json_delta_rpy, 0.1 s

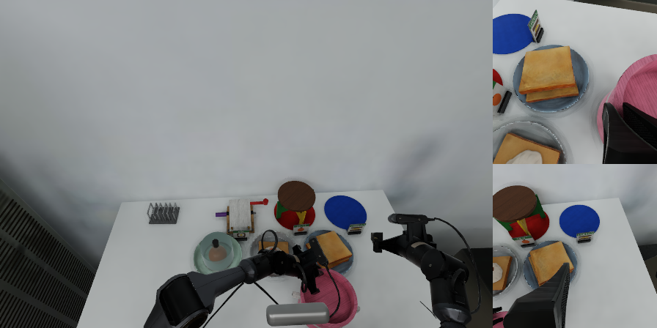R 262 -364 263, 70 -9 -71, -11 -99 1, 99. L 227 -161 141, 13 -69 -71, -98 -19 0, 11. Camera -101 59 959, 70 -2 -71, -5 -100 -2

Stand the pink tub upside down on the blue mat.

{"right": {"grip": 1.00}, "left": {"position": {"x": 1.9, "y": 1.3, "z": 1.8}, "rotation": {"roll": -0.2, "pitch": 0.5, "yaw": 0.5}, "grip": 0.00}}
